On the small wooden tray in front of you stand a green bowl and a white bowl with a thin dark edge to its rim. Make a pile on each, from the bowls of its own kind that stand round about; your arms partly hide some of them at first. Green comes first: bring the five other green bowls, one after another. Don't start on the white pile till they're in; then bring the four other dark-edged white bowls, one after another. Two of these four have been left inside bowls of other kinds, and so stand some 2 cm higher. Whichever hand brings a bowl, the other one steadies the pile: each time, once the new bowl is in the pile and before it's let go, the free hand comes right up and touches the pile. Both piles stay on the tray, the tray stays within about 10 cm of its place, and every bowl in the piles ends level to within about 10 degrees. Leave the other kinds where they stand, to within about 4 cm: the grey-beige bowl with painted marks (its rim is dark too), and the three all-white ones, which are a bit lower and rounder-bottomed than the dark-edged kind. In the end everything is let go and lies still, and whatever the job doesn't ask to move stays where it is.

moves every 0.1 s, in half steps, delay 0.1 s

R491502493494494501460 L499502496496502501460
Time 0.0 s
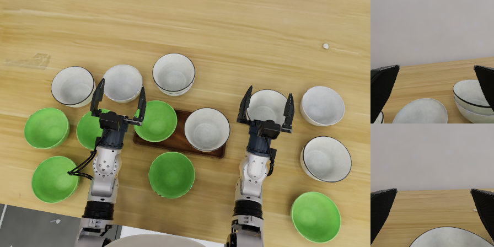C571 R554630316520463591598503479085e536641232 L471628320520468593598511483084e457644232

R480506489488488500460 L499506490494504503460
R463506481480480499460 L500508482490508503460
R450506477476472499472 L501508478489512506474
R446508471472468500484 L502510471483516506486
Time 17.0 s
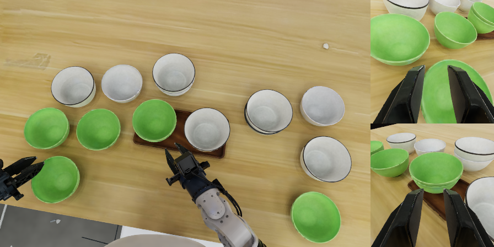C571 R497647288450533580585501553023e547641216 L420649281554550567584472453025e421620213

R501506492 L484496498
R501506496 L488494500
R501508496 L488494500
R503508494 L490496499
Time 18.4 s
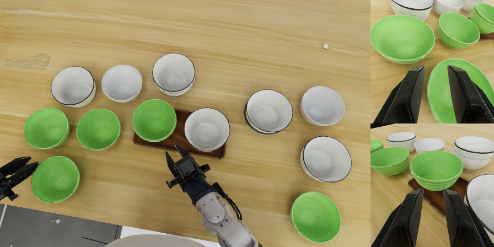C571 R497647286450533580585500553023e547641215 L417648281553551568585474454025e421619214

L502526498
L504536497
L504542499
L506544497
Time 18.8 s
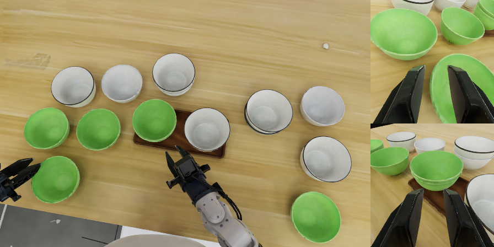C571 R497647286450533580585500553023e547641215 L417652280553551568585474454025e421621214

L506536499
L504528499
L504518499
L504512499
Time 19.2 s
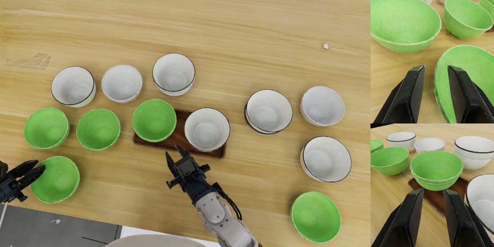C571 R497647286450533580585500553023e547641215 L417658280552551568585474454025e422623215

L506506499500500498476
L506504499499500496475
L506504501499500496489
L506502501
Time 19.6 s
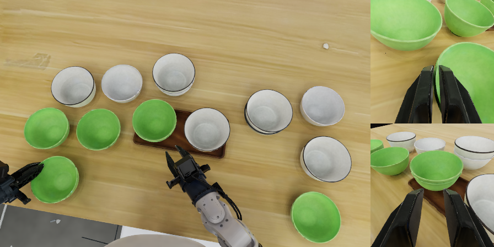C571 R497647286450533580585500553023e547641215 L417658280553551568585474454005e423623216

L506504499
L504504499
L504488499
L502476498
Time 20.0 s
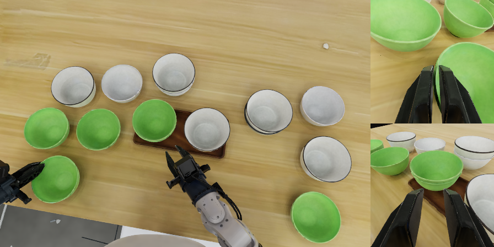C571 R497647286450533580585500553023e547641215 L418658280553551568585473454005e422623215

L502444500
L497414506
L499430508
L501460508
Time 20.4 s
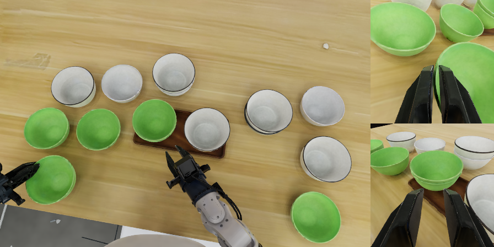C571 R497647286450533580585500553023e547641215 L418651279553552567585472455005e421620213

L499482506
L499486504
L499488504
L499488504
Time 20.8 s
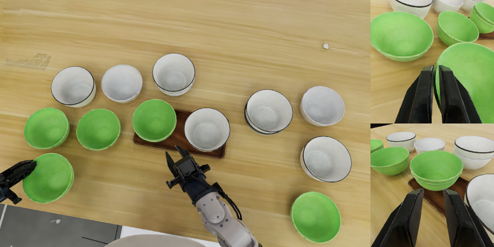C571 R497647286450533580585500553023e547641215 L418649280553551568585472455005e421619213

L499492504
L498494502
hold
hold
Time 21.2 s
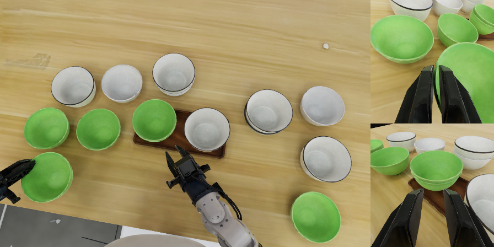C571 R497647286450533580585500553023e547641215 L418648280553551568585473454005e420619213

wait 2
L517494510
L535488521
L555482533
L566480537
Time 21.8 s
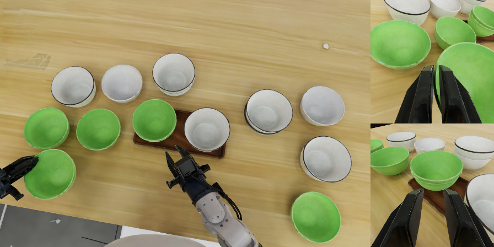C571 R497647286450533580585500553023e547641215 L421646283553551568585474454005e420619213

L567482535500498500496
L567484535
L570486537
L572486538
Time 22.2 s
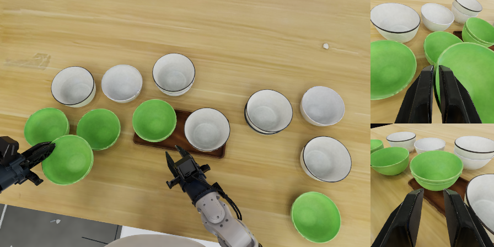C571 R497647286450533580585500553023e547641215 L432641290552550569585475454005e421621217

L574490536
L574494536
L575496534
L575498534
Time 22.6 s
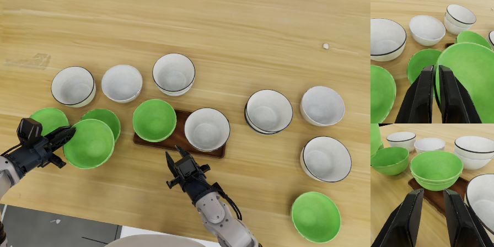C571 R497647286450533580585500553023e547641215 L444637298552549570585475454005e423625226

L576498536496502501496
L576500536
L576504536
L576504536497502505496e537508564
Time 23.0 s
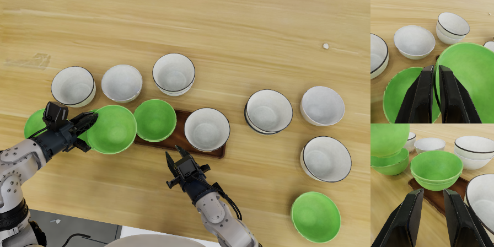C571 R497647286450533580585500553023e547641215 L457635305552549570585474454005e428629238

L575506534497504505496e534502556
L569512533
L563514532
L552516527
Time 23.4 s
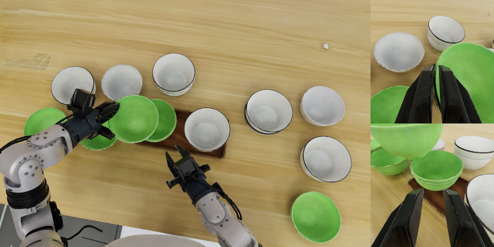C571 R497647286450533580585500553023e547641215 L468636311552551568585475453005e434631247

L535510519
L526512515e496494503
L524514513e490494499
L526514511
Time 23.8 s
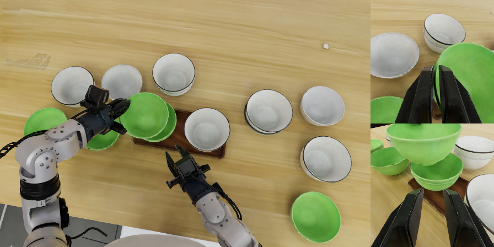C571 R497647286450533580585500553023e547641215 L472639314551552568586476454005e436631249

L527514508
L519512509
L519512507
L519510507
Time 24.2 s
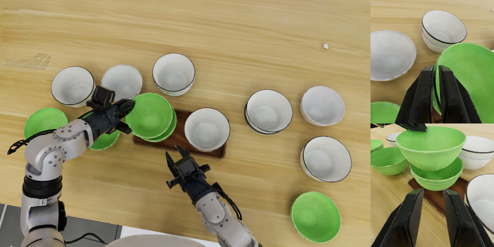C571 R497647286450533580585500553023e547641215 L475642315552552568585475454005e435631249

L519508507
L517502506
L515500504
L513496504
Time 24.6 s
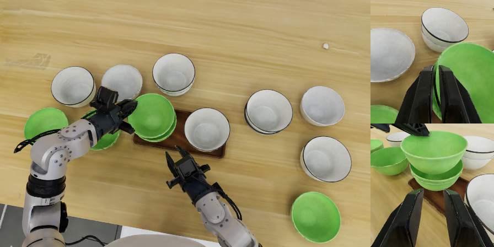C571 R497647286450533580585500553023e547641215 L476644315552552568585475454005e436631248

L513496504
L512496502
L512494502
L508494503
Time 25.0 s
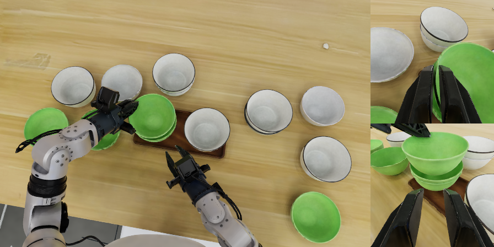C571 R497647286450533580585500553023e547641215 L476644315552552567585475454005e436632248

L506494503
L504496501
hold
hold
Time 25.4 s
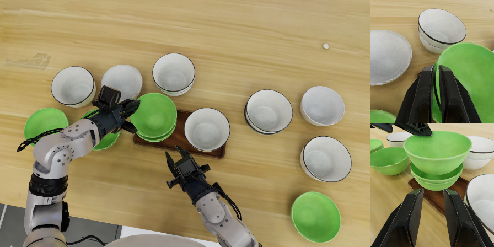C571 R497647286450533580585500553023e547641215 L477644316552551568585475453005e437632249

hold
R499504504 L498502498
R497508506 L494504499498500498496
R494516513498500498500 L492512497
R488518518497500496500 L490520497
R487520522495500497500 L490528499
R489524520495500497500 L494530499
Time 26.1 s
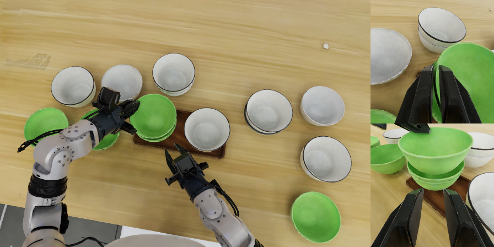C571 R496650288451535580585500552023e546641217 L477645316553551567584474453005e436632248

R492518513 L494522499
R492512513497500496500 L494520499
R490508516 L494520499
R492508513 L494520499
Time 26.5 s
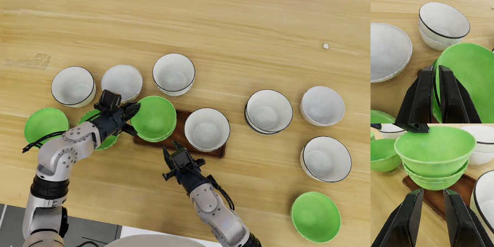C571 R495653291452538579585500552023e544642219 L477648316553551568584474453005e436632247

R495508511498500498500 L494516499
R494502513498500498500 L496516499
R492500515 L496514499
R492500515 L495512497
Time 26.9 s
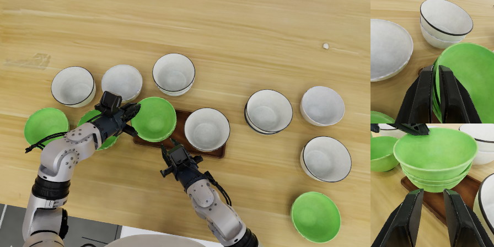C571 R493654293452539579585500552023e543642221 L476650316553551568584475453005e436633246

R496500513 L495510497
R495498511 L495508497
R499498508 L495508497
R499496506 L495508497
